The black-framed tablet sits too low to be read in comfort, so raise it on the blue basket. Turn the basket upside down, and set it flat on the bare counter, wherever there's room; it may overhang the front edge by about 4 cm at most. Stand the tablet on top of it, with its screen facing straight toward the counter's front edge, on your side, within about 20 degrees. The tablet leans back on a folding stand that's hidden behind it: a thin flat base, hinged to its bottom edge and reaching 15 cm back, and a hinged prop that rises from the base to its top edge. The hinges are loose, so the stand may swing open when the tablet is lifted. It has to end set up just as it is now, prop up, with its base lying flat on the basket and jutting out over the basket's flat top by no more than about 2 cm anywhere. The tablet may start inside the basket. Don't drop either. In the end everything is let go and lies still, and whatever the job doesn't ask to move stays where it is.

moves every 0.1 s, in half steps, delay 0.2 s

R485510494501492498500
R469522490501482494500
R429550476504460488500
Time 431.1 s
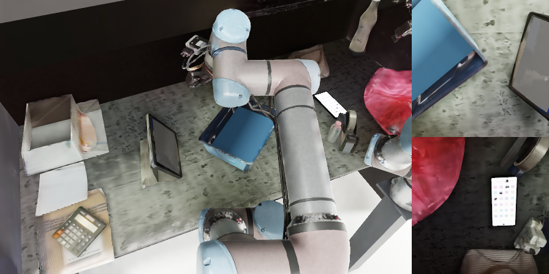C549 R670658498485588545406501466088 L500660438485588546405501468088

R394574465505438482500
R362598452508420477492
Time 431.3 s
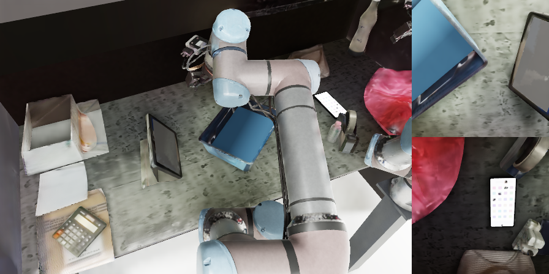C549 R667660497484588545407503462088 L500660438485588546405501468088

R341612446508408472492
R329622439509400471488
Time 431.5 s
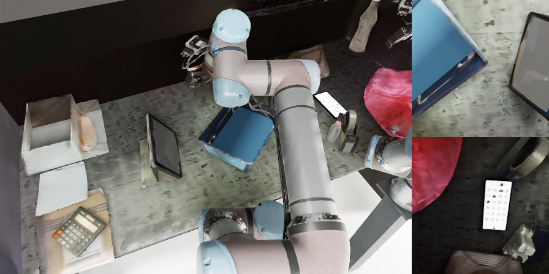C549 R661664495482588543414507450088 L500660438485588546405501468088

R322626435510396469488
R318630433510394469492
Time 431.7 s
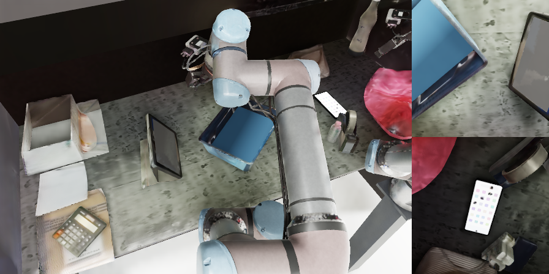C549 R651671491478589541426512434080 L500660438485588546405501468088

R318632433510394469493
R316632433510394469493
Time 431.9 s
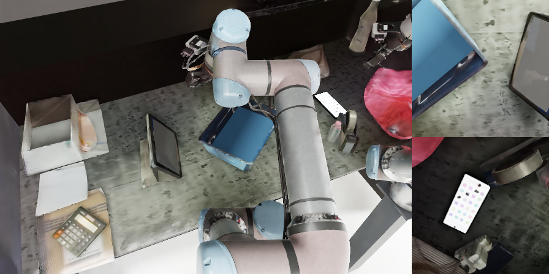C549 R640679488476589538443518420076 L500660438485588546405501468088

R316632433510394469493
R316632433508392468492
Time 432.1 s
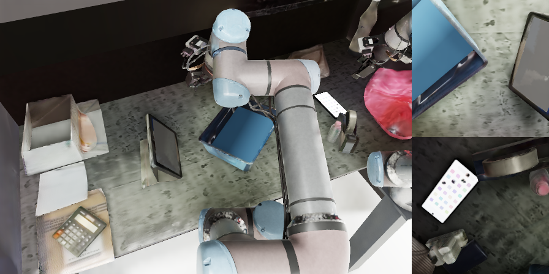C549 R629687484473590534464523410073 L500660438485588546405501468088

R316632433508392468493
R316634433508392468492
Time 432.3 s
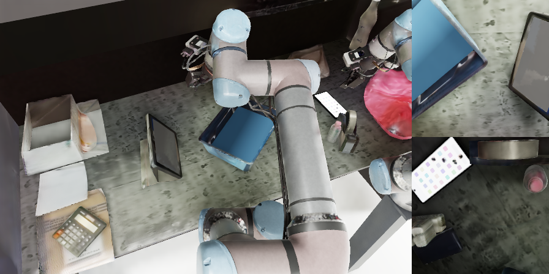C549 R618695480472592529486526405069 L500660438485588546405501468088

R317634431510392469493
R317634431510392469493
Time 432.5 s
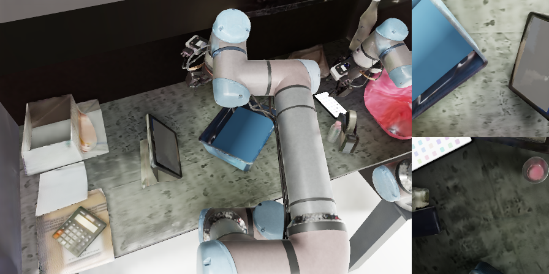C549 R607702477473593524510528404065 L500660438485588546405501468088

R316632433510392469493
R320628434509396471492
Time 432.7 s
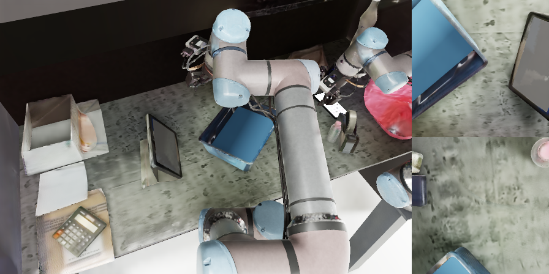C549 R596711473474595520533528410062 L500660438485588546405501468088

R323626436509398471493
R352606447509414475495
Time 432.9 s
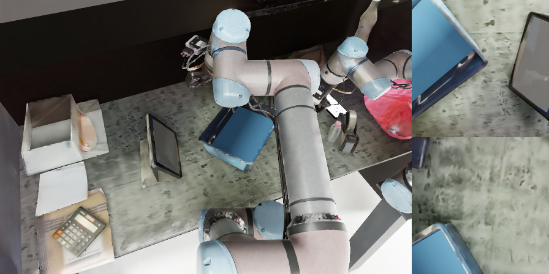C549 R585719469476596516554527420058 L500660438485588546405501468088

R381586455506430480495
R420558471505454487500
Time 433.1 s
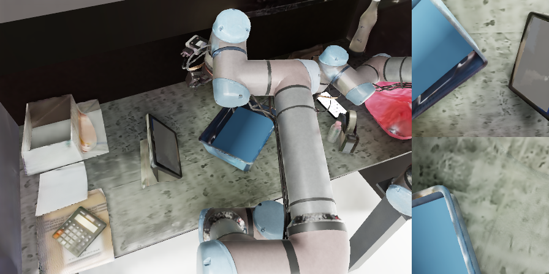C549 R575726465479597513571524434054 L500660438485588546405501468088

R451534481502472492500
R473518490502486496500
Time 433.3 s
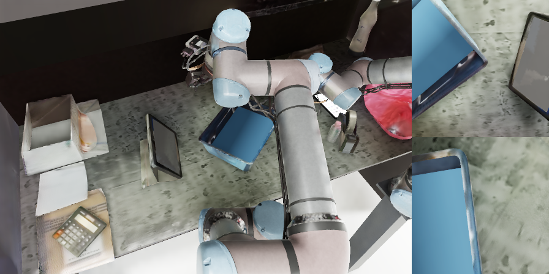C549 R568731463481598511580522444054 L500660438485588546405501468088

R486508497501492498500
R492504498
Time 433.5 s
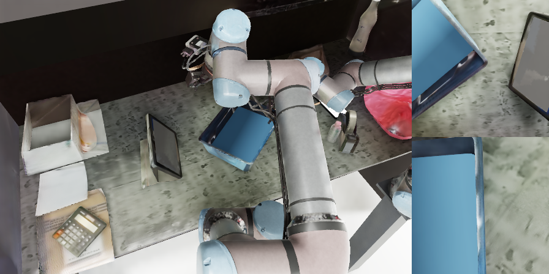C549 R566733462482598511583521448053 L500660438485588546405501468088

R496500500
hold
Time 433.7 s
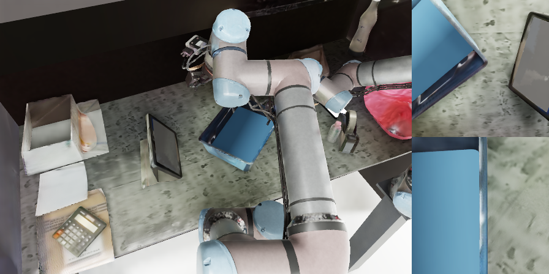C549 R565733461482598511584521449053 L500660438485588546405501468088

hold
hold
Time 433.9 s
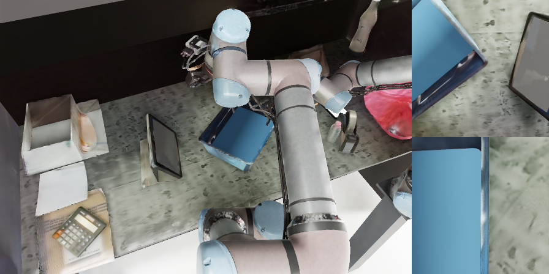C549 R565733461482598511584521450053 L500660438485588546405501468088

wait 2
R496526503
R490550506
R484588509500502500493
R479618509500502500493
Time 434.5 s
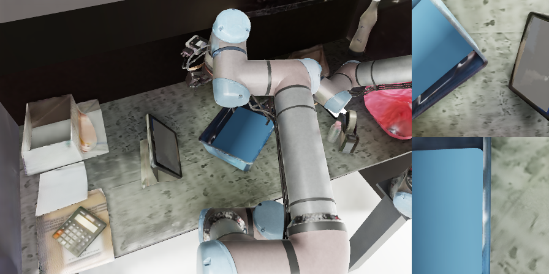C549 R564734462482598511584521450053 L500660438485588546405501468088

R479620509500500500487
R480614508500500500487
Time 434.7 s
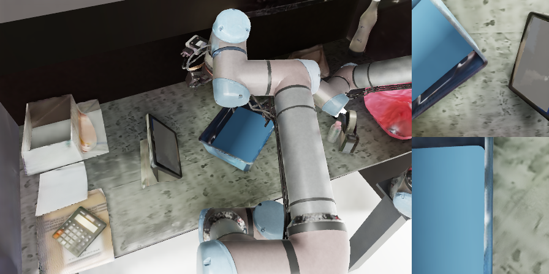C549 R563740463482598511584521450053 L500660438485588546405501468088

R486590506498500499490
R489568503498500499491
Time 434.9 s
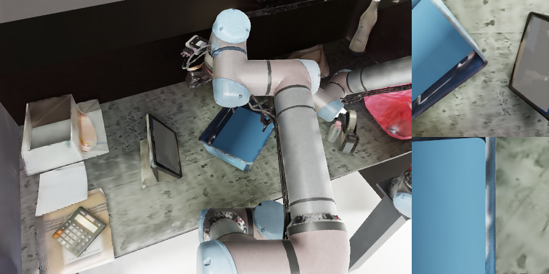C549 R562747463482598511584521450046 L500660438485588546405501468088

R495544502
R497528501
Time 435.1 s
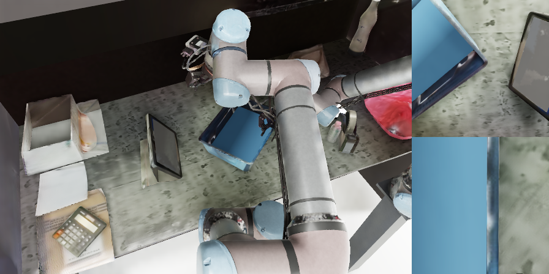C549 R561751464482598511584521450040 L500660438485588546405501468088

R499514497500500500463
R501506498500500500464
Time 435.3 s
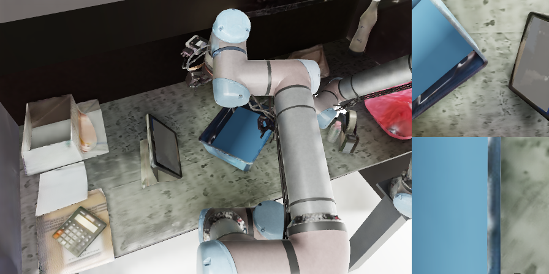C549 R560754464482598511584521450037 L500660438485588546405501468088

R501502498500500500464
R501500498
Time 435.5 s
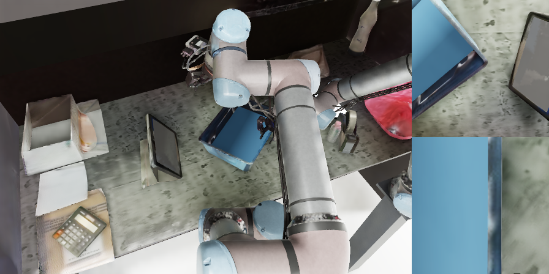C549 R560755464482598511584521450037 L500660438485588546405501468088

R501498498500500500479
R501496498500500500495
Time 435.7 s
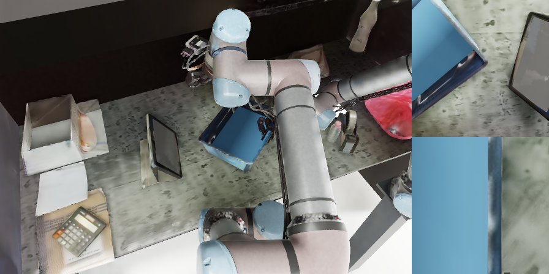C549 R560755464482598511584521450006 L500660438485588546405501468088

R501496498500500500495
R501494498500500500495
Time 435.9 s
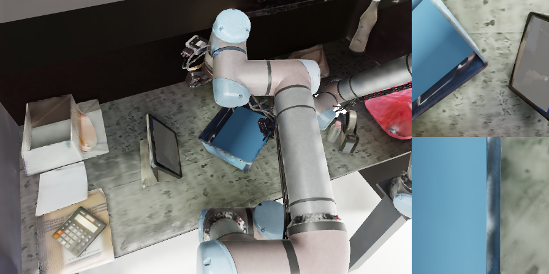C549 R560755464482598511584521450006 L500660438485588546405501468088

R507472488497500494495
R511452474494500490495
R516432465491500484495
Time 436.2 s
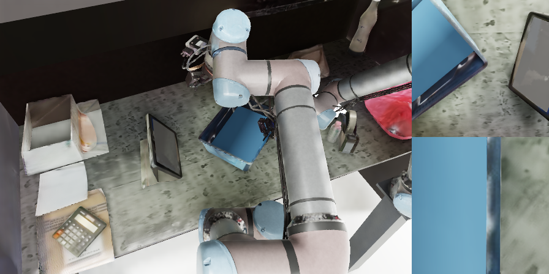C549 R560755464482598510584521450006 L500660438485588546405501468088

R520420458490500481495
R516434465491500486495
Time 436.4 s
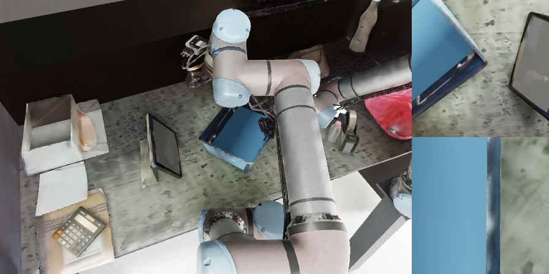C549 R561752462485598509584518449006 L500660438485588546405501468088

R511452474494500490495
R506472485497500494495
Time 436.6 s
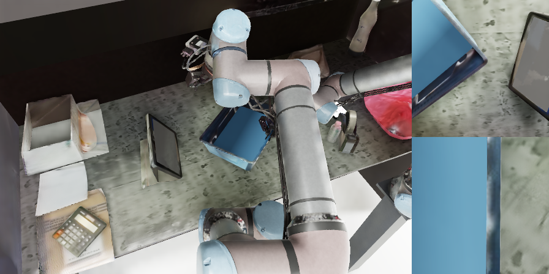C549 R562747460489599507585513449006 L500660438485588546405501468088

R504484493
R502492496
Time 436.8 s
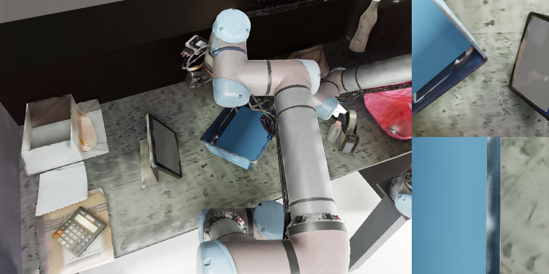C549 R563745459490599506585511449006 L500660438485588546405501468088

R501494498
hold
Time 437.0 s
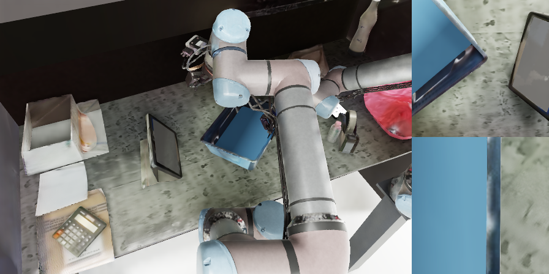C549 R563744458491600505585510449006 L500660438485588546405501468088

hold
hold
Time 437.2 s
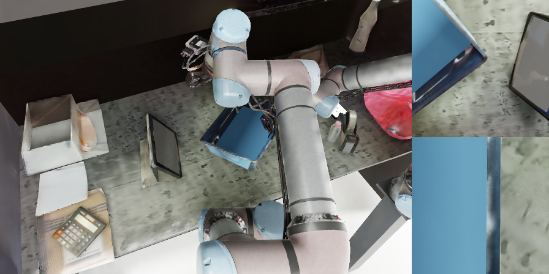C549 R563743458492600505585510449006 L500660438485588546405501468088

hold
hold
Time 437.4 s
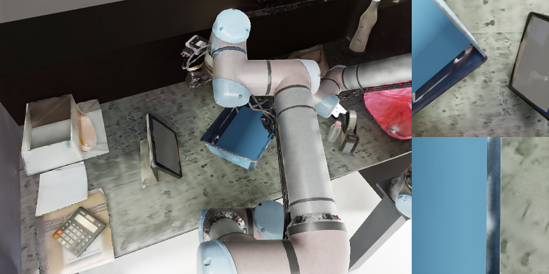C549 R563743458492600505585510449006 L500660438485588546405501468088

hold
R503492495495506497495
R505482487490512493495
R512456468476526481495
R519432451466538471495
R525410436454550462495
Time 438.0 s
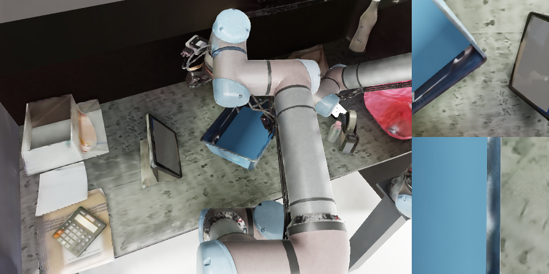C549 R563742457494600503584507446006 L500660438485588546405501468088

R528392425446558456495
R531382419442564451495
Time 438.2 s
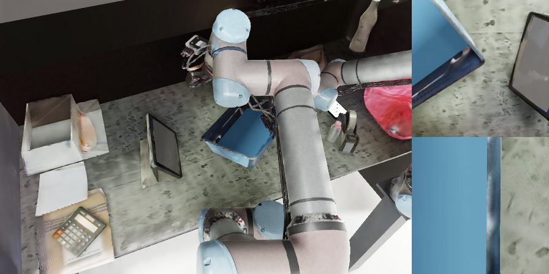C549 R564738454500600495579497439006 L500660438485588546405501468088

R533378416440566450495
R533380416438564447495
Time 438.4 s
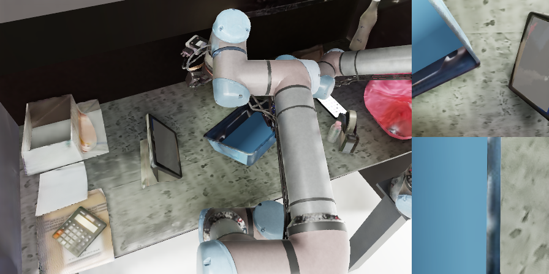C549 R566731449508598483570483431006 L500660438485588546405501468088

R532382417435560448495
R529390423430550448495
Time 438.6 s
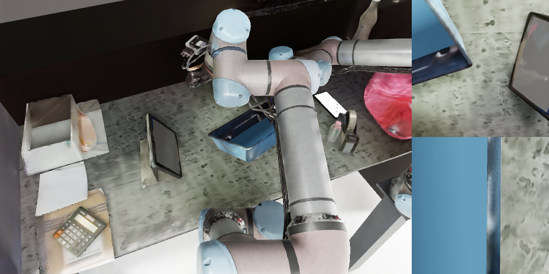C549 R568724444515594469557467425006 L500660438485588546405501468088

R527398428425540449495
R524410433417526452495
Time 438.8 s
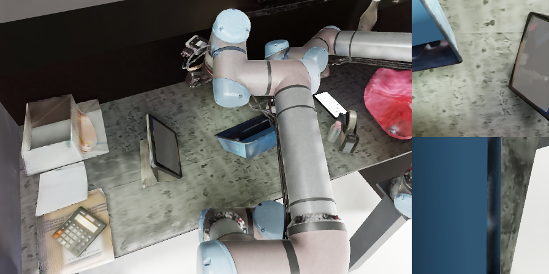C549 R570717439520587455544451425006 L500660438485588546405501468088

R521420439412516453495
R518432449407510458495
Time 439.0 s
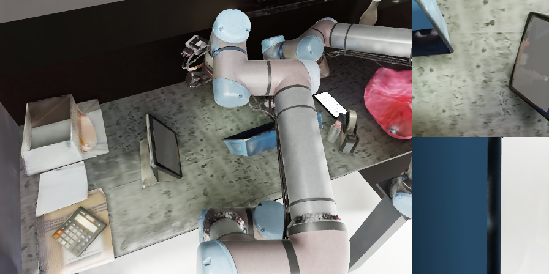C549 R572711435524576440532435431006 L500660438485588546405501468088

R514440456404506459495
R510454469403504460495
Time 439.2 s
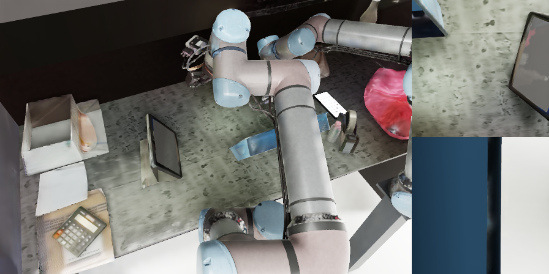C549 R573706431529561426524421444006 L500660438485588546405501468088

R506464480401502461495
R498482499404502463495
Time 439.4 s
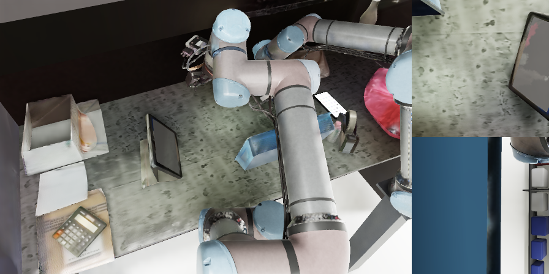C549 R574704429532548418518412456006 L500660438485588546405501468088

R493494514408502465495
R486510531417502468495
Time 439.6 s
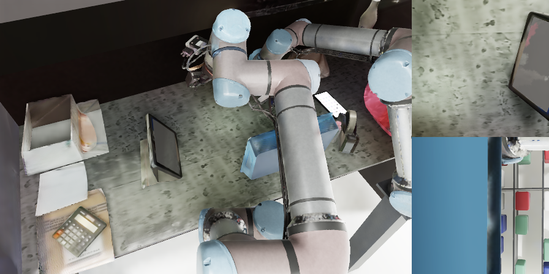C549 R575701427535522409508402480006 L500660438485588546405501468088

R481520544426502470495
R476528558436500475495
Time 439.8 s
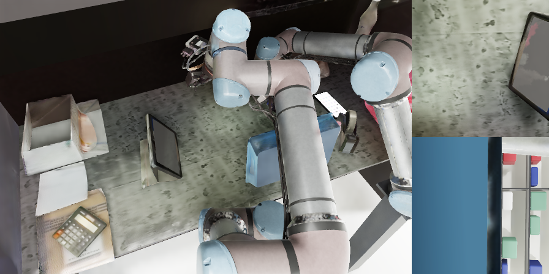C549 R574701428536502407501400498006 L500660438485588546405501468088

R474534566446500478495
R477532560458500485495
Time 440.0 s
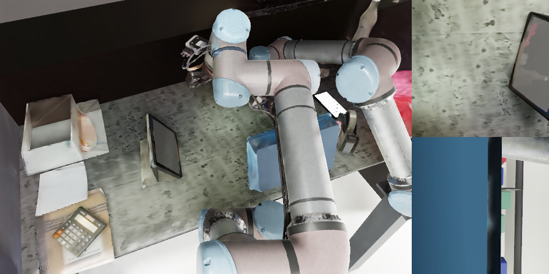C549 R573702431535486408495401513006 L500660438485588546405501468088

R482528551468500488495
R488520536480500492495
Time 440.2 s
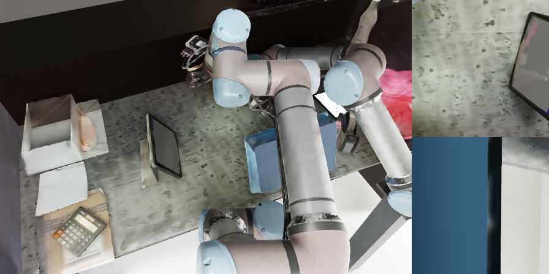C549 R571704435535475410491403524006 L500660438485588546405501468088

R492514523487500495495
R495508513493500496495
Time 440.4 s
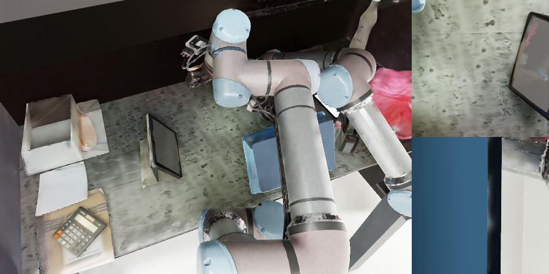C549 R570706437534469411489405529006 L500660438485588546405501468088

R499504506
R498502504
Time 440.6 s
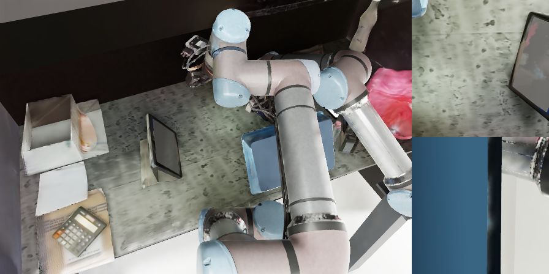C549 R570706439534467412489406531006 L500660438485588546405501468088

hold
hold
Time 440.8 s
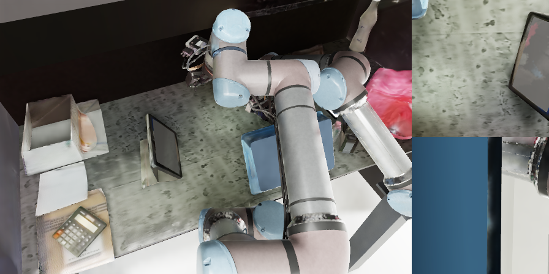C549 R570707439534466412488406532006 L500660438485588546405501468088

hold
hold
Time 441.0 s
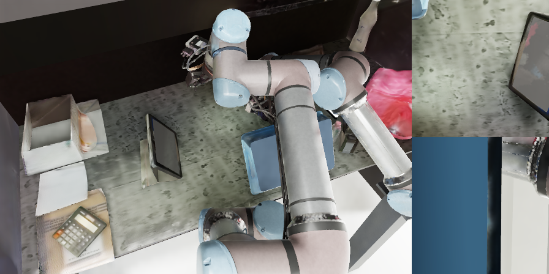C549 R570707439534466412488406532006 L500660438485588546405501468088

hold
hold
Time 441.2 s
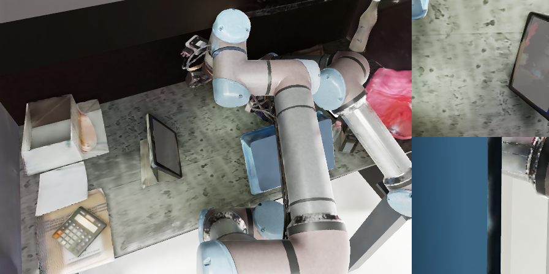C549 R570707439534465412488406532006 L500660438485588546405501468088

hold
R500504504509500505514
R498508508517500507507
R494516520532500512530
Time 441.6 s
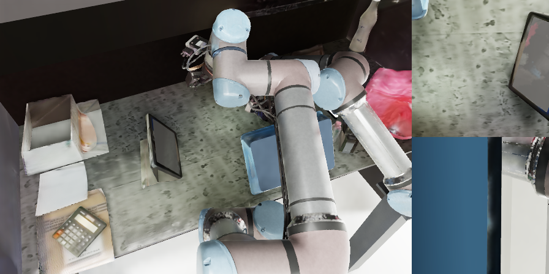C549 R570707439534465412488406532006 L500660438485588546405501468088

R490520528547500518530
R486528535556500523540
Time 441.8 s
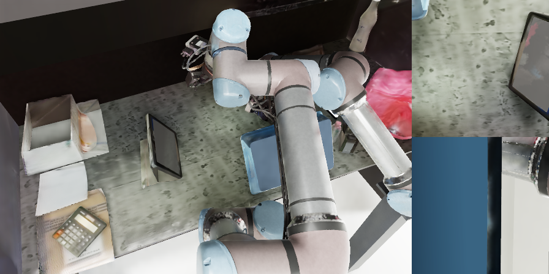C549 R570708440534469411489405529016 L500660438485588546405501468088

R483534541564502525540
R482546543566502526540
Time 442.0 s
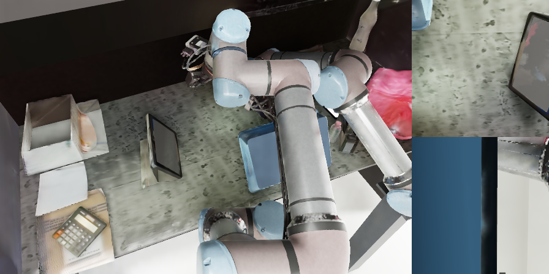C549 R569709441535480409493402519028 L500660438485588546405501468088

R482558543567502527539
R481578544567500527536
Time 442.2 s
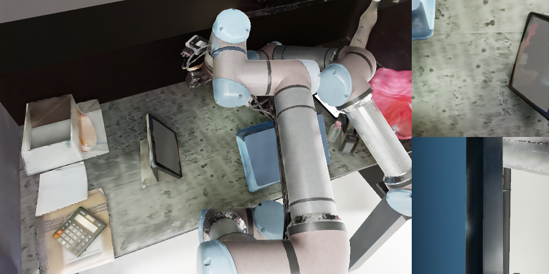C549 R568712444536494407498400506051 L500660438485588546405501468088

R483596545566500526532
R482612547560500523521
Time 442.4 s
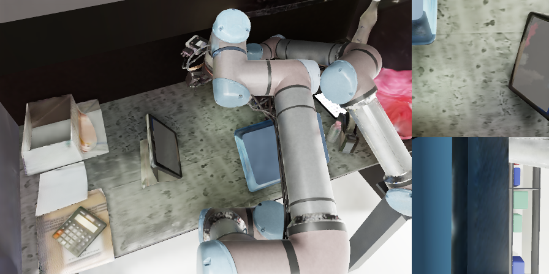C549 R567716446535509407504400492067 L500660438485588546405501468088

R482624547555500520514
R483628545545500517500
